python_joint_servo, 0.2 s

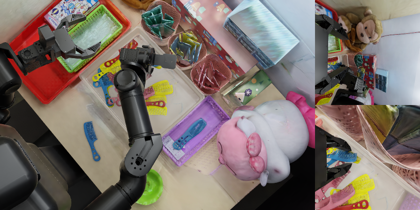R joints -75 -1 91 -62 -158 -23 -70, 557 63 16, 26 1 -97, -72 -66 -20, 47. L joints 3 9 9 -158 16 77 -4, 469 221 226, 94 -17 -29, -17 -98 1, 94. Camera 400 -159 1262, 5 6 -100, 76 -66 0
right.servo_j([-1.313, -0.010, 1.591, -1.089, -2.759, -0.407, -1.215])
right.gripper.move(0.047)
left.servo_j([0.049, 0.149, 0.164, -2.751, 0.286, 1.343, -0.069])
left.gripper.move(0.094)

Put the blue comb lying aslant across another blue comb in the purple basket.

right.servo_j([-1.313, -0.010, 1.591, -1.089, -2.759, -0.407, -1.217])
right.gripper.move(0.045)
